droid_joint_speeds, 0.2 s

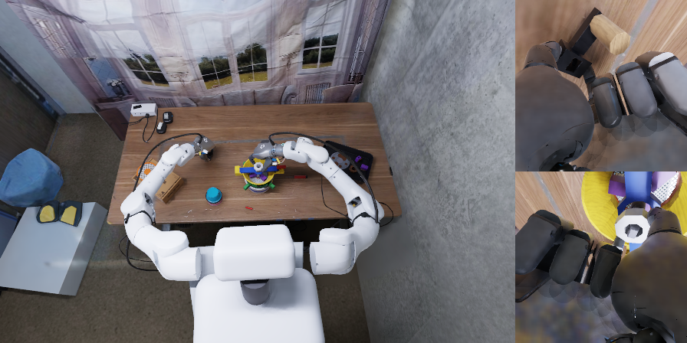R joints -23 -48 -40 -109 -31 23 47, 490 -34 181, 0 0 -100, -72 -70 0, 39, tips -53 -144 231, -52 -196 233, -17 -148 130, 6 -146 128, 25 -145 122. L joints 6 48 67 -71 46 -18 -13, 640 230 44, 11 29 -95, 94 -35 0, 32, tips -79 145 219, -81 188 220, -37 148 124, -17 150 123, 3 155 118. Camera -130 -5 1335, 46 -2 -89, -5 -100 -1

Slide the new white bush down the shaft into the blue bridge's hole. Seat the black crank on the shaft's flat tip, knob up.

[-0.02, 0.01, -0.02, 0.02, -0.04, 0.01, -0.04, 1.00, 0.000, 0.000, 0.000, 0.000, 0.000, 0.000, 0.000, 0.000, 0.000, 0.000, 0.000, 0.000, 0.000, 0.000, 0.000, 0.00, 0.00, 0.00, 0.00, 0.00, 0.00, 0.00, 1.00, 0.000, 0.000, 0.000, 0.000, 0.000, 0.000, 0.000, 0.000, 0.000, 0.000, 0.000, 0.000, 0.000, 0.000, 0.000]
